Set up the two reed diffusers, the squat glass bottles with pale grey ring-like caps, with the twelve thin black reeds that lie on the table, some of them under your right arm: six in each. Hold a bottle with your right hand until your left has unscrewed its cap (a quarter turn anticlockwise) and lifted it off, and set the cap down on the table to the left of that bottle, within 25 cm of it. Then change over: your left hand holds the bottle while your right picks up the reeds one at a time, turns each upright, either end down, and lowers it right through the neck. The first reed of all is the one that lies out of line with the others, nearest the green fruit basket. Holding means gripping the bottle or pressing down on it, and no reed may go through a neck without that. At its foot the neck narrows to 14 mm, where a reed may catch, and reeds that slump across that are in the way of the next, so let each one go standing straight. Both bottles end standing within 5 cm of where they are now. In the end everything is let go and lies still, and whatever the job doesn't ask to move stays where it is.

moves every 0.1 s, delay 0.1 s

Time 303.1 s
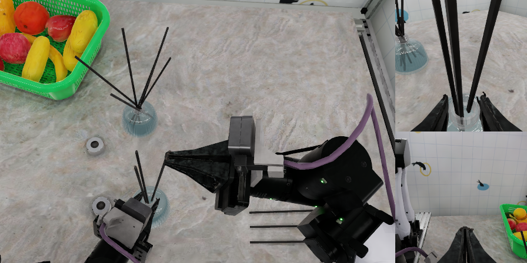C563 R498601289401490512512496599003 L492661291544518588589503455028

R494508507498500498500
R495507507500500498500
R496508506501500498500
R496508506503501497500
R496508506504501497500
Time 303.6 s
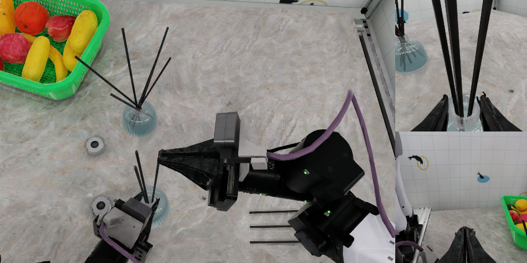C563 R496606292401494512512499599003 L492661291544518588589503455028

R497509507503501497500
R497509507502501497500
R498508507501501497500
R499507507
R499507507501501498500
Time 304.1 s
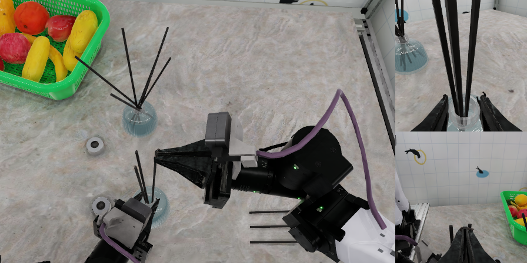C563 R495609293401497512512499599003 L492661291544518588589503455028

R498507507501501498500
R499505506
R500502504
R500500503
R501499503
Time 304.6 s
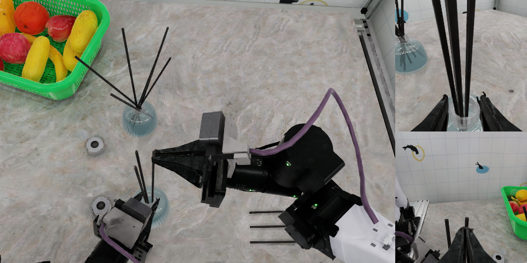C563 R494612294401500513513501599003 L492661291544518588589503455028

R501499503
R501499503
R501499503
R501499503
R501499503
R501499503
R501498502
R501498502
R501498502
R501498502
R499503504502501498490
R498508505502501497497
R498509506502501497498
R499508506502501497498
R500505505502501498498
R500505506502502498498
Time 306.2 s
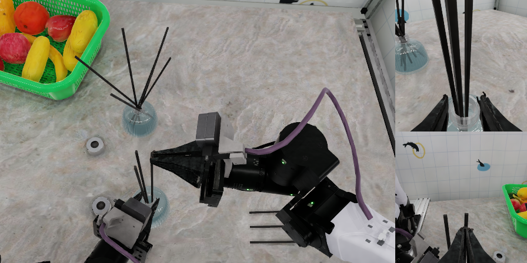C563 R493614294401501511511501599003 L492661292544518588589503455028

R500505506502502498514
R500505506502502498511
R500505505500502498507
R499502501
hold
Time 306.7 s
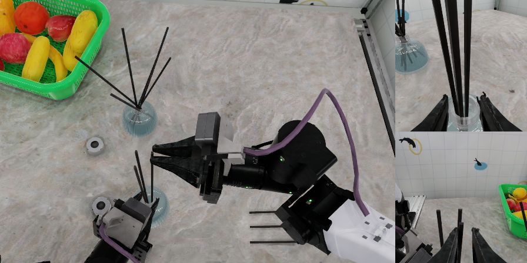C563 R493615296401502513513496599013 L492661292544518588589503455028

hold
R513483491497500501500
R527465482498500502500
R533465480498499499500
R531476480496497494500
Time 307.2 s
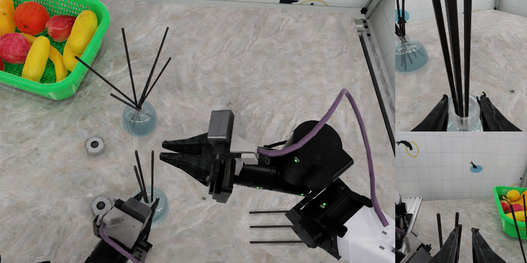C563 R499609296402499517517493598013 L492661292544518588589503455028

R524498484492494486500
R522512485489494482500
R522515482489493482500
R523513479490492483500
R523511477491492483500
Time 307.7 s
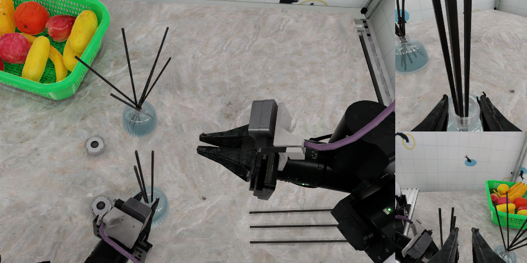C563 R510604296403512520519491598013 L492661292544518588589503455028

R523509476492492484500
R523510474492492484500
R523512474490492484500
R524516474489492483500
R524517473489492482500
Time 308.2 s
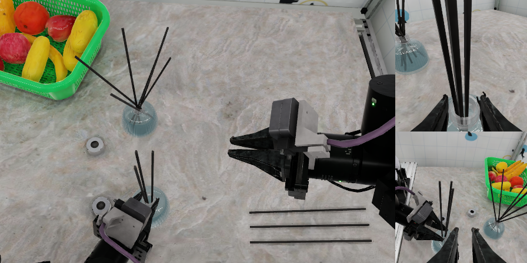C563 R520605295408532521517485597013 L492661292544518588589503455028

R525525473488492480500
R525530473489493477500
R523538475490494474500
R521542477490495473500
R518546481491497473500
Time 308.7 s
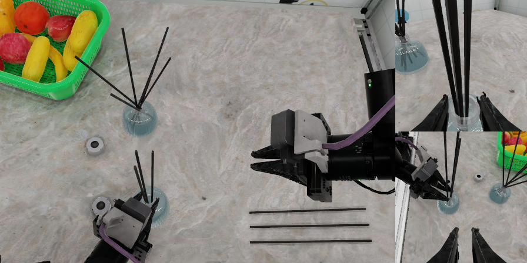C563 R530617294422561515509486599013 L492661292544518588589503455028

R517547485491498472500
R511536485491498480500
R513541486490499479500
R514545486490500477500
R511537485491500482500
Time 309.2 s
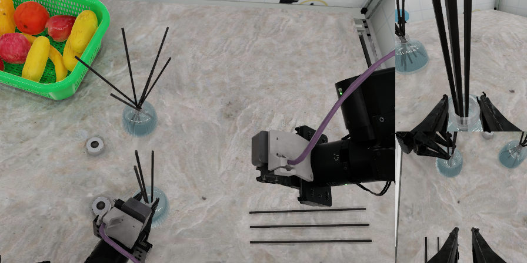C563 R534631294443581513502485599013 L492661292544518588589503455028

R512538489492501481500
R513539493494502479500
R510532492493502483500
R512536493493503481500
R514538495495503479500
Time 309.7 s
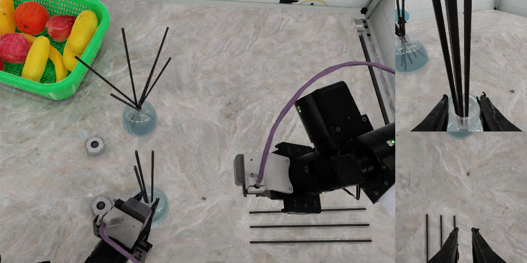C563 R538644293462592510496487599013 L492661292544518588589503455028

R511532492494503483500
R512535492495503480500
R513534495496504480500
R511531492495504482500
R510529494495505487500
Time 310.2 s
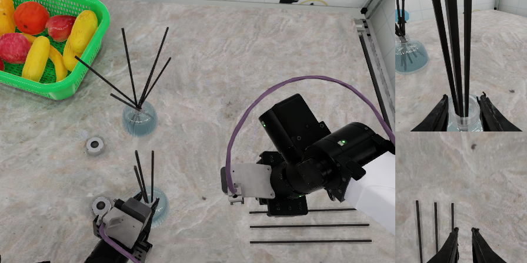C563 R541658294487599509491490599013 L492661292544518588589503455028

R507524495497505492500
R505523493496504495500
R503521492496503496500
R502518491496503497500
R501515490496503497500
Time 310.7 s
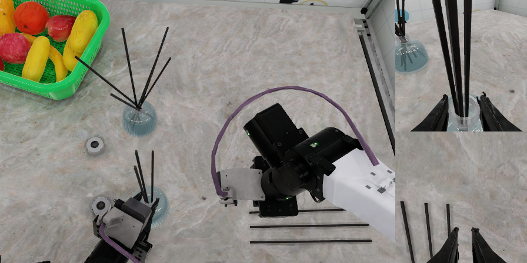C563 R542666297492599510493489599013 L492661292544518588589503455028

R502514489495503497500
R502513489494502497500
R503514488494502497500
R503514487494503497500
R504511486494503497500
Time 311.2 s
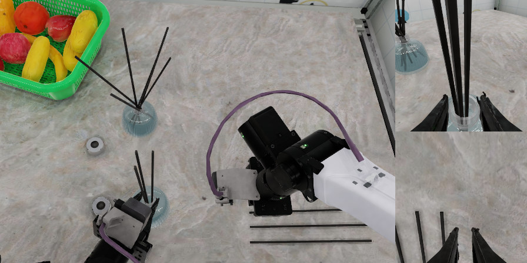C563 R541669298493599511493488599013 L492661292544518588589503455028

R504507486494502497500
R504505485494502498500
R504505484494502498500
R504505484494502498500
R505505484494502497500
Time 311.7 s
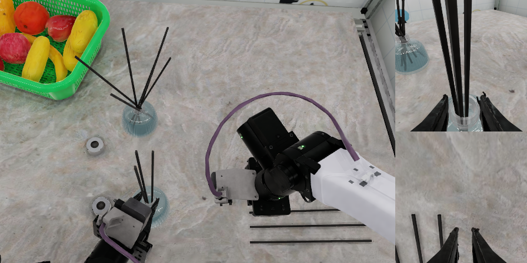C563 R541670298493599512493488599013 L492661292544518588589503455028

R504504484494502497500
R505504484493502497500
R504504483493502498500
R504504484493502498500
R504504484494502498500
R505504484494502497500
R505504484494502497500
R505504484493502498500
R504504483493502498500
R504504483493502498500
R505504484494502497500
R505504484494502497500
R505504484493502497500
R504504484493502498500
R504504484493502498500
R504504484494502498500
R505504484494502498500
R505504484493502497500
R505504484493502497500
R505504484494502498500
R504504484494502498500
R504504484494502498500
R504504484493502498500
R504504484493502498500
R505504484493502497500
R505504484494502497500
R505504484494502497500
R504504484494502498500
R504504484493502498500
R504504483493502498500
R504504484493502498500
R505504484493502497500
R509513475490501495512
R512522467486500492512
R513526465483500491506
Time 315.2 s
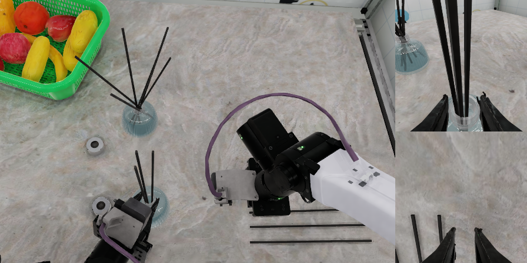C563 R542672297494599510492490599024 L492661292544518588589503455028

R512524469483501491500
R511518474485502492500
R510515475486502492500
R509512476488502493500
R510512476488502493500
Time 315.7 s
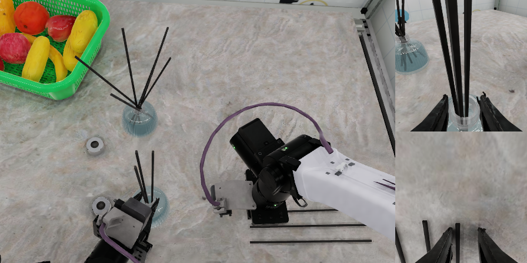C563 R544678293500600500491500600024 L492661292544518588589503455028

R510512476488502493495
R510512476488502494495
R510512475489502494493
R510512474489502494493
R510512473488502494493
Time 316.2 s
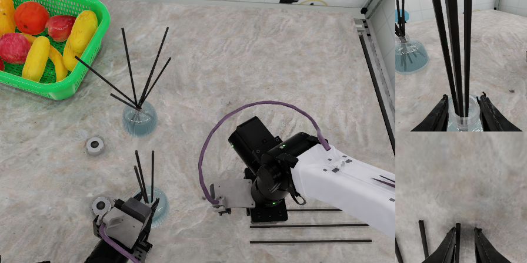C563 R544678295501600501491499600014 L492661292544518588589503455028

R510512472487502494494
R511511472487502494495
R510511470487502494495
R511511471487502494495
R511511471487502494500
